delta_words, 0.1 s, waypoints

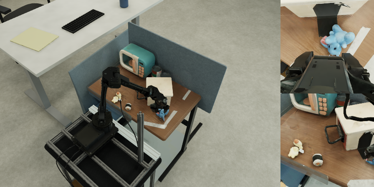R 100 969 772, 2 97 22, 100 0 -8, 49. Camera 1041, 0 73 68, 100 0 0

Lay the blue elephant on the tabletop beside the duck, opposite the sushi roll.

R right 12 near 8 tipaway 0 open 2
